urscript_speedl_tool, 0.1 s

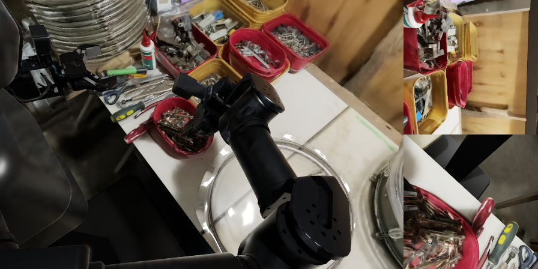R -39 662 316, -57 82 -8, 16 20 97, 11. L -232 539 464, 84 24 49, 50 -1 -86, 107. Camera 761, 0 90 43, 100 0 0

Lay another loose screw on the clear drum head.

speedl(in_tool([-0.005, 0.001, 0.044, 0.00, 0.00, 0.00]), a=5) # right
rq_move(229) # right
speedl(in_tool([0.000, 0.000, 0.000, 0.00, 0.00, 0.00]), a=5) # left
rq_move(2) # left
